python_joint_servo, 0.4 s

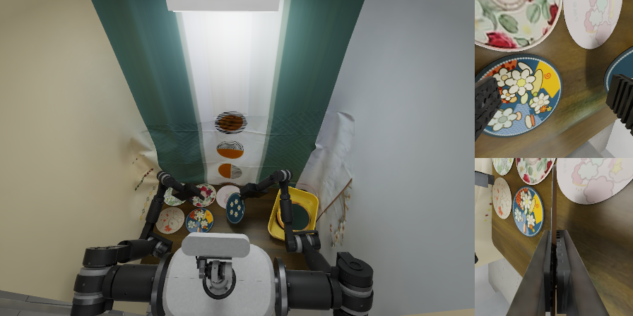R joints 138 -96 -95 -76 42 113 14, 484 -57 189, -3 62 -79, 25 -76 -60, 2. L joints -111 -93 111 -108 -35 112 -40, 497 214 127, 0 -51 -86, 0 -86 51, 80. Camera -109 -58 1276, 63 3 -77, 4 -100 -1
right.servo_j([2.404, -1.675, -1.660, -1.330, 0.732, 1.978, 0.236])
right.gripper.move(0.002)
left.servo_j([-1.933, -1.631, 1.929, -1.888, -0.615, 1.963, -0.692])
left.gripper.move(0.080)

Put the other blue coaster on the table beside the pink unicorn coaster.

right.servo_j([2.390, -1.680, -1.808, -1.207, 0.925, 1.869, 0.345])
right.gripper.move(0.000)
